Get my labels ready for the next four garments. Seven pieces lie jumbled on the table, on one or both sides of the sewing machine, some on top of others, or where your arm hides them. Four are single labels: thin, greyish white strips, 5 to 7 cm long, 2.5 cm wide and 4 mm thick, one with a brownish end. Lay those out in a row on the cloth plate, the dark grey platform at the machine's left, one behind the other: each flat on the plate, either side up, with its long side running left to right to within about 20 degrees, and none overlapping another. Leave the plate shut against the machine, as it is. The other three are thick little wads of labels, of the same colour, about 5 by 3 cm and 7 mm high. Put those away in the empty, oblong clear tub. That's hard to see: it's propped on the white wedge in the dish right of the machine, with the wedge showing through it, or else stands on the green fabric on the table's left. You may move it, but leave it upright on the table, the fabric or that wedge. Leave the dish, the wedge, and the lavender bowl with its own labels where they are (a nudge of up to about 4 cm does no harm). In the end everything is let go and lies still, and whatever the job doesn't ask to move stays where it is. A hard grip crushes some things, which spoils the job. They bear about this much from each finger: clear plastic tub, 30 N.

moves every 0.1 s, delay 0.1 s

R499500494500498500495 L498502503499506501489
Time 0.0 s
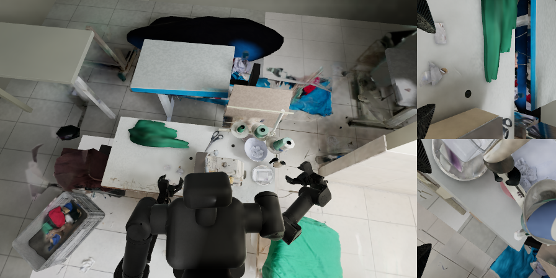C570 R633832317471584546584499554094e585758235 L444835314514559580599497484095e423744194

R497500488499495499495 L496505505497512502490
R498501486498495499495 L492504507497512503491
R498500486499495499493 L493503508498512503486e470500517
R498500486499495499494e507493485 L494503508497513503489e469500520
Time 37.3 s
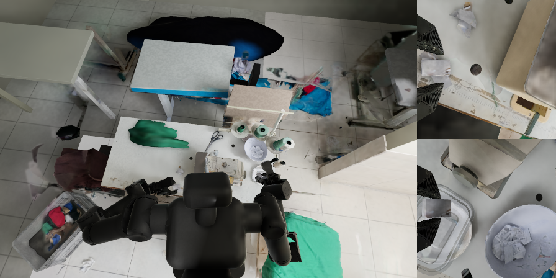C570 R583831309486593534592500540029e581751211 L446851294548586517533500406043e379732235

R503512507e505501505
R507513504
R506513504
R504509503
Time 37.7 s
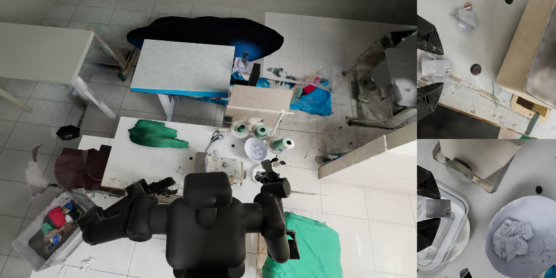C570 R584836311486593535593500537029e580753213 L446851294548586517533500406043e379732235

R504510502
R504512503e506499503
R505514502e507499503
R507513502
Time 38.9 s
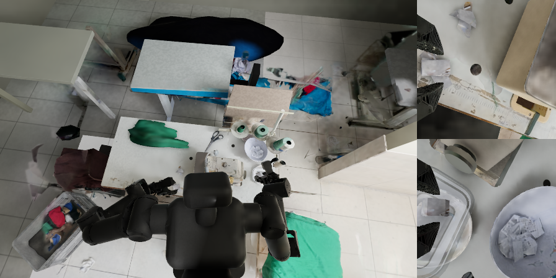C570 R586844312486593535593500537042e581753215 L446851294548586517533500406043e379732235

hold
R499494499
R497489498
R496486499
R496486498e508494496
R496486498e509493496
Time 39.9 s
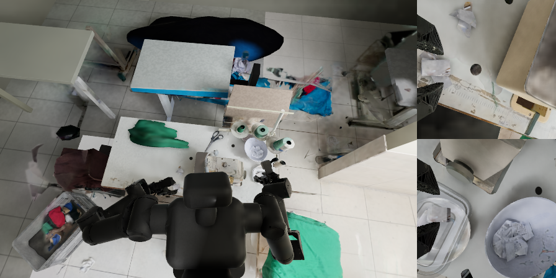C570 R583834310486593535593500537042e585750212 L446851294548586517533500406043e379732235

R496489492500495499500
R497490490500494499500
R496490489499493500500
R498494487499491499500
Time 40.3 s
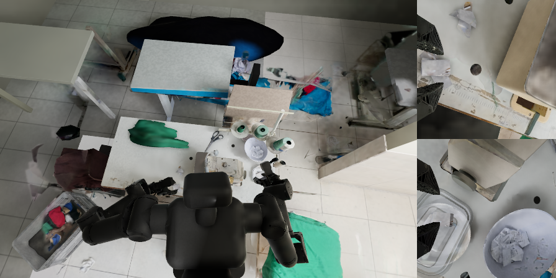C570 R581829306483593533590500544042e588746209 L446851294548586517533500406043e379732235

R499497487500489499500
R500500485499489499500
R501501488499491499500
R500501489499492500500
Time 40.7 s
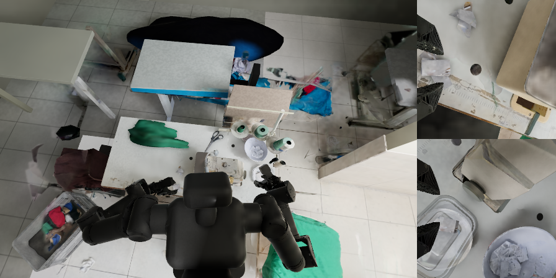C570 R580828302480593530582499557042e593740206 L446851294548586517533500406043e379732235

R500501489499493500500
R501500490499494499500
R500500491499494499500
R500500493500494500500
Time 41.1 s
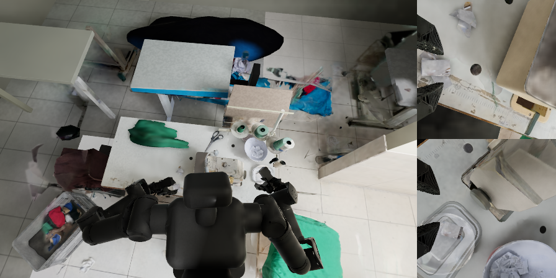C570 R580829299478593528577500563042e596737205 L446851294548586517533500406043e379732235

R500500494500494500500
R501501494499496499500
R500500495499497499500
R499500495500496500500
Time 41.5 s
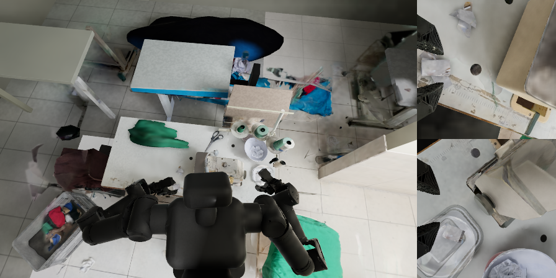C570 R580829296476594525573500569042e598734204 L446851294548586517533500406043e379732235

R498500495500495500500
R501501493499496500500
R500500494500496500500
R500500494500496500500
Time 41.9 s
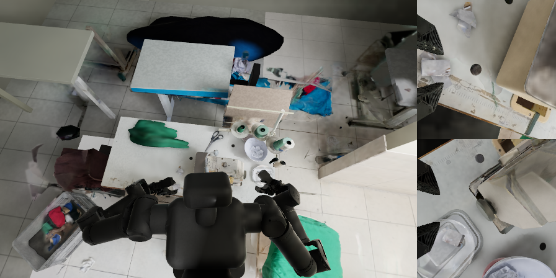C570 R580828294474594524568500573042e600732204 L446851294548586517533500406043e379732235

R500501494499496500500
R501501495499496499500
R501500495500496499500
R499500495500496500500
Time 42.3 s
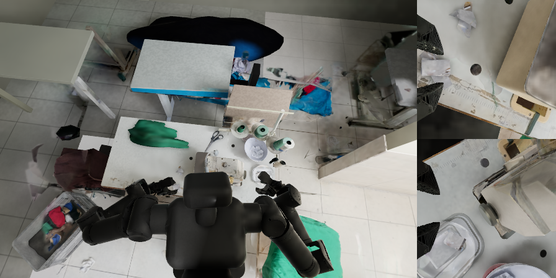C570 R580829293474594522564500577042e601730203 L446851294548586517533500406043e379732235

R500500497
hold
hold
hold
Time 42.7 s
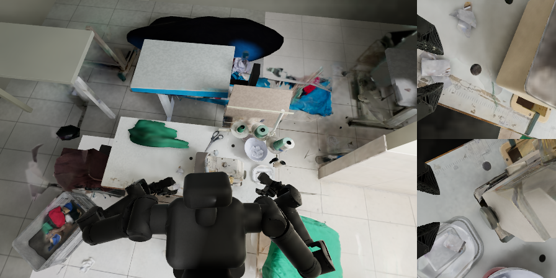C570 R579828292473594521562500578042e602729203 L446851294548586517533500406043e379733234

L498510501500496501500
L497520502500492501500
L499515500500494500500
L500508499
L500505500
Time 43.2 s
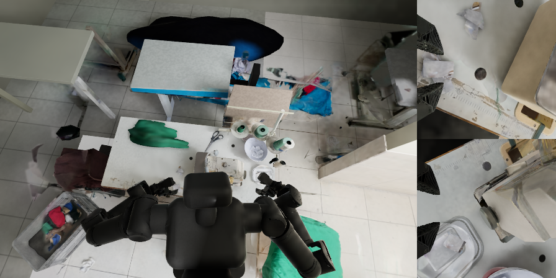C570 R579828292473594521562500578042e602729203 L445856295546587520540500408043e382736233

L500506500
L501506500
L501503499500500500475
L501501499500500500475
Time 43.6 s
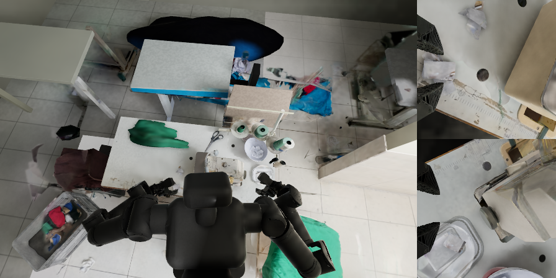C570 R579828292473594521562500578042e602729203 L445858295546587520540501408040e383737233

L501500500500500500481
L501500500500500500490
L501500500500500500490
L501500500500500500490
L501485500
L501470500
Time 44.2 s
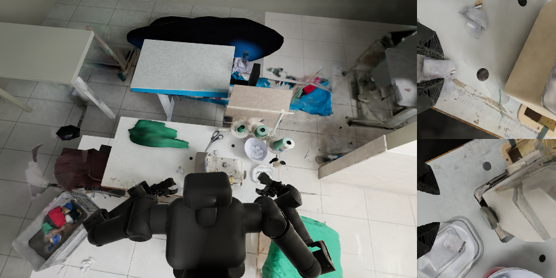C570 R579828292473594521562500578042e602729203 L445857295546587520540500408029e382737233

L499478500
L499494499
L499501498
hold
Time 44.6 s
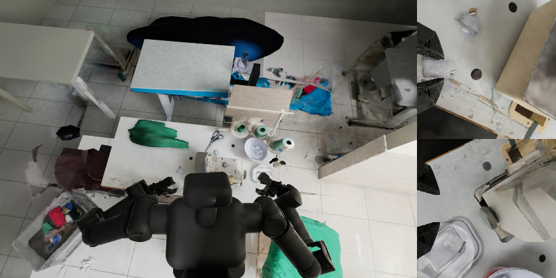C570 R579828292473594521562500578042e602729203 L445850295546587521540501408029e379732233

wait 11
L514499494500502498490
L529498489501503497490
L538497486501504496490
L526497492501502498490
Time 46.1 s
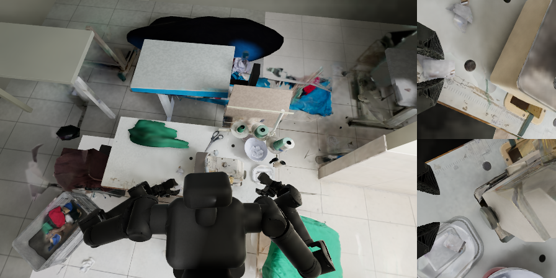C570 R579828292473594521562500578042e602729203 L454850291549585519537500407029e381735232

L525498493501502498490
L531497491501503497490
L537497488501504496490
L525497493501503498490
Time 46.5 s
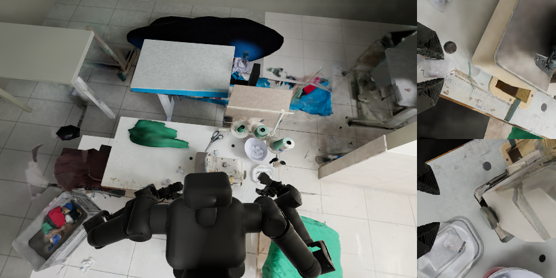C570 R579828292473594521562500578042e602729203 L463850288552584518534500406029e384738230

L525497492500502498490
L531497491501503497490
L538497488501503496490
L525498492501502497490
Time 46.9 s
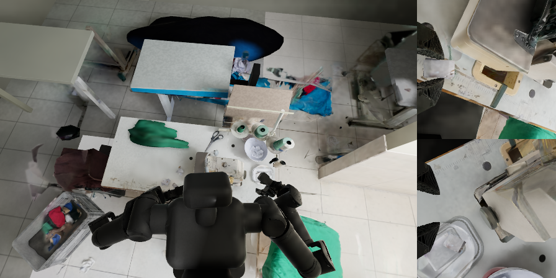C570 R579828292473594521562500578042e602729203 L474849284555582517530500405029e387742229

L525497492501502497490
L530498491501503498490
L537497488501504497490
L526496493501503497490
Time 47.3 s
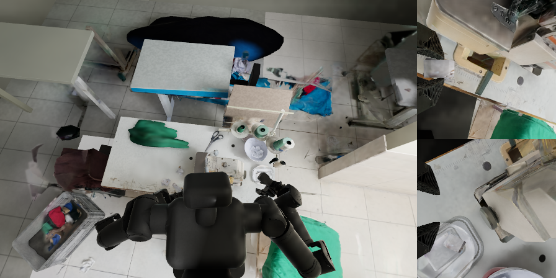C570 R579828292473594521562500578042e602729203 L486849280558580516527500404029e392746228

L525497492501502498490
L530498492501503498490
L538497489500504496490
L524499494501502497490
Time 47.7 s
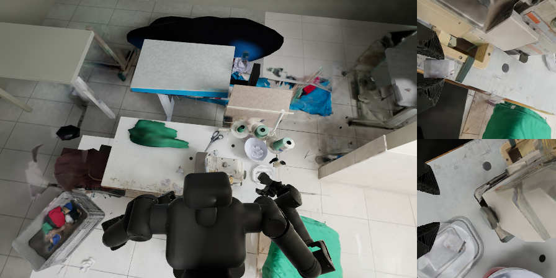C570 R579828292473594521562500578042e602729203 L498848276562577514523500403029e397750227

L525499496501501498490e516510496
L531500496
L540499493500502498490
L527499497
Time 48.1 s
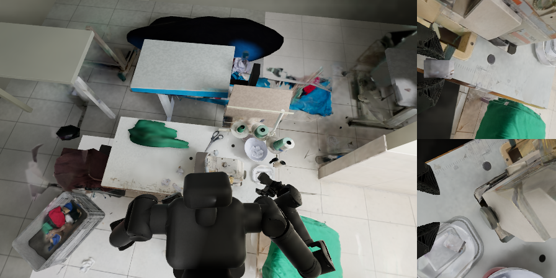C570 R579828292473594521562500578042e602729203 L509848274564576514521500402029e404755227

L525500501
L531502502
L539500502
L526500502
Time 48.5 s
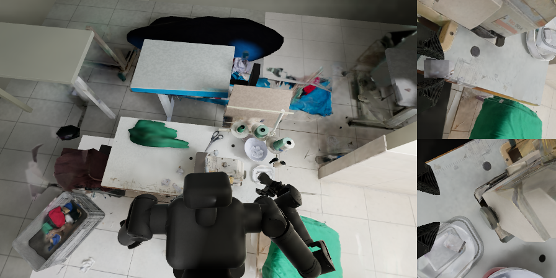C570 R579828292473594521562500578042e602729203 L521849273564576513520500402029e413760228

L526501503
L531503504
L539500505
L525500504
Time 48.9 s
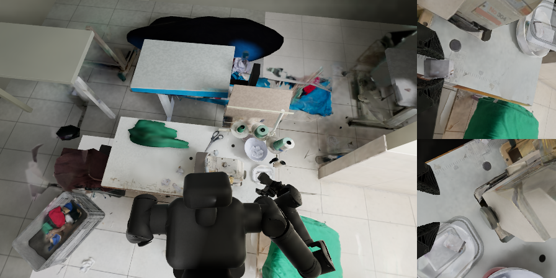C570 R579828292473594521562500578042e602729203 L533849274564576513520500402029e424764230

L525501504
L531503505
L539501505
L525501504
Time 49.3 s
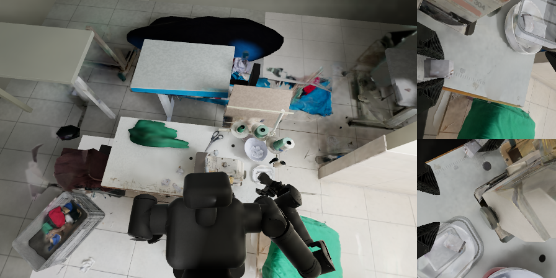C570 R579828292473594521562500578042e602729203 L545850275564575513520500402029e434766233

L517511503
L514521503e515503517
L511516502e510502517
L503509504
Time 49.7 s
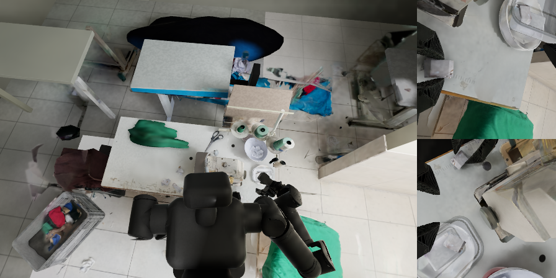C570 R579828292473594521562500578042e602729203 L553855276564575513520499402029e442767236

L502505503
L501506501
L501506502
L501504502e498501510
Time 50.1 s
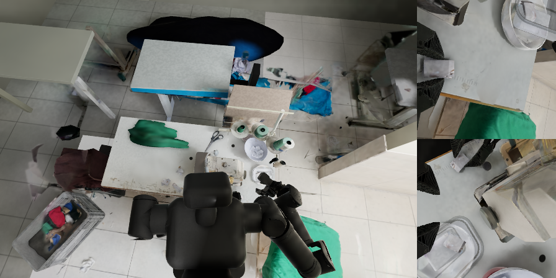C570 R579828292473594521562500578042e602729203 L553858276564575513520500402029e443767239

L499503501e497501511
L498502501501501501516
L498502501500500501516
L498502501500500500513
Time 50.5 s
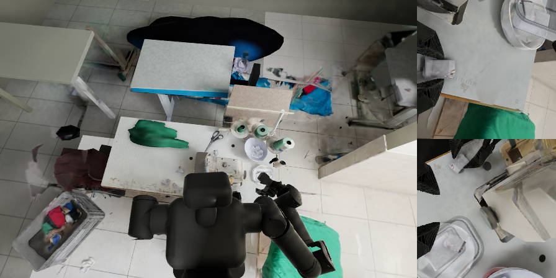C570 R579828292473594521562500578042e602729203 L554859276565575513520500402035e442767241

L500500502501500500505
L499500502
hold
hold
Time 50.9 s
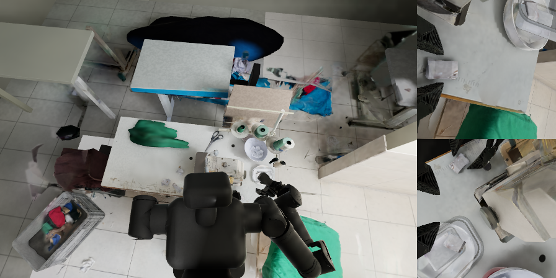C570 R579828292473594521562500578042e602729203 L553859276564576513520500402043e442767241

L501486500
L501472500
L502478498
L501493497
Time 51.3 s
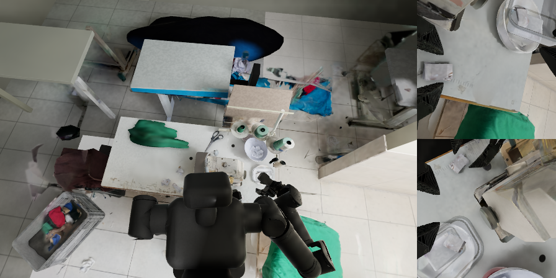C570 R579828292473594521562500578042e602729203 L554852277564575514520501402043e441767241

L499501497
L499501498
L499501498
L500501498
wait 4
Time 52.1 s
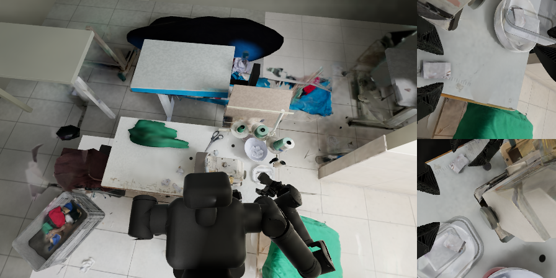C570 R579828292473594521562500578042e602729203 L553852277564575514520501402043e438767241

L485498499499503500500
L470497497499505501500
L461497501501506502500
L475496501501504501500
L475496502501504501500
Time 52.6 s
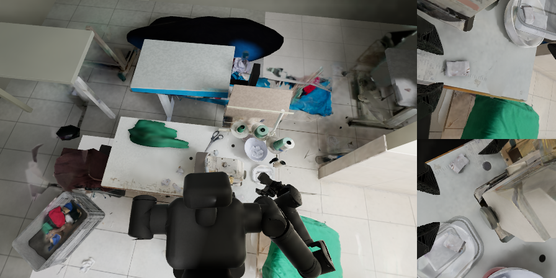C570 R579828292473594521562500578042e602729203 L543851275564577508513500401043e429766241

L470495499500505501500
L463496501501506502500
L475496501501504501500
L475496502501504500500
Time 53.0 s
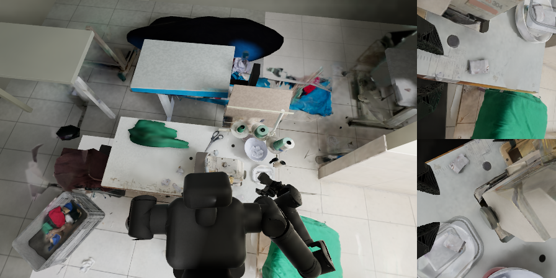C570 R579828292473594521562500578042e602729203 L529850274562578504505500400043e417763243

L470495499500505500500
L462497501500506502500
L475496502501504501500
L475497504501504501500
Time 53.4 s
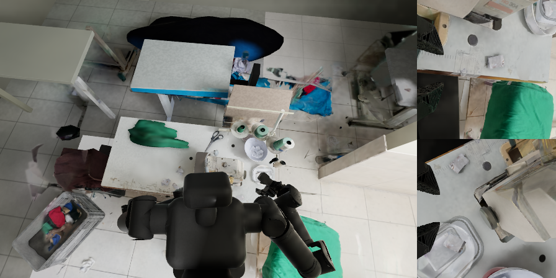C570 R579828292473594521562500578042e602729203 L518849272562579499498500400043e408759244

L470496502500505501500
L462498504501505502500
L475497504501504501500
L475498505501504501500
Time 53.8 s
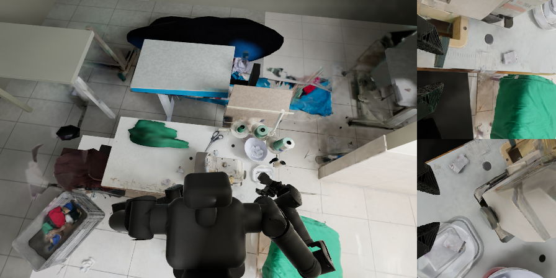C570 R579828292473594521562500578042e602729203 L506848272560580494491500400043e399754246

L470497507501505500500
L461500508501506502500
L473500507501504502500
L474499508501504501500
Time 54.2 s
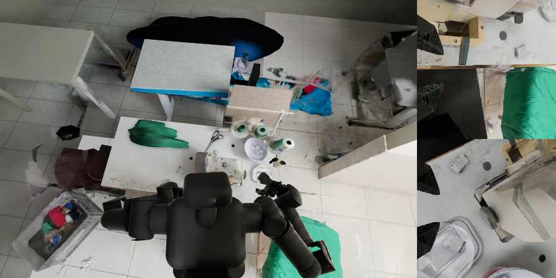C570 R579828292473594521562500578042e602729203 L494848273558581490484500401043e391748248

L470498507501505501500
L461502511501505502500
L474500508501504501500
L472501510501504502500
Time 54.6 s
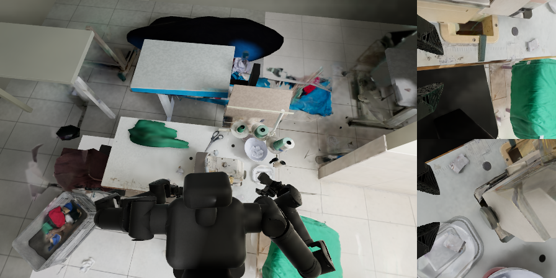C570 R579828292473594521562500578042e602729203 L482847274556581486477500403043e385742250

L469499509501505501500
L462501512501505502500
L473501509501504502500
L475501513501504501500
